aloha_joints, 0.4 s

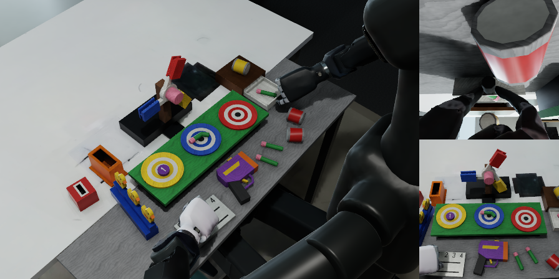R joints -62 -65 99 4 -66 2 -30, 450 -263 27, 66 1 -75, 0 100 1, 15, tips 12 101 166, 13 136 184, -2 93 119, -22 96 123, -41 100 123. L joints -32 70 -58 -21 77 -21 11, 325 224 19, 24 -1 -97, 0 -100 1, 24, tips 31 108 165, 32 154 173, 30 105 106, 50 108 102, 68 113 99. Camera -67 579 1036, 43 -45 -78, -72 -70 0
[-0.557, 1.221, -1.007, -0.366, 1.336, -0.362, 0.199, 0.25, 0.031, 0.108, 0.165, 0.032, 0.154, 0.173, 0.030, 0.105, 0.106, 0.050, 0.108, 0.102, 0.068, 0.113, 0.099, -1.079, -1.133, 1.734, 0.064, -1.149, 0.035, -0.519, 0.15, 0.012, 0.101, 0.166, 0.013, 0.136, 0.184, -0.002, 0.093, 0.119, -0.022, 0.096, 0.123, -0.041, 0.100, 0.123]

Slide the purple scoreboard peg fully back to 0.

[-0.566, 1.231, -1.006, -0.355, 1.342, -0.351, 0.202, 0.03, 0.031, 0.112, 0.164, 0.032, 0.148, 0.171, 0.030, 0.105, 0.106, 0.050, 0.108, 0.102, 0.068, 0.113, 0.099, -1.082, -1.130, 1.738, 0.069, -1.148, 0.023, -0.523, 0.00, 0.012, 0.101, 0.167, 0.013, 0.136, 0.184, -0.002, 0.093, 0.119, -0.022, 0.096, 0.123, -0.041, 0.100, 0.123]
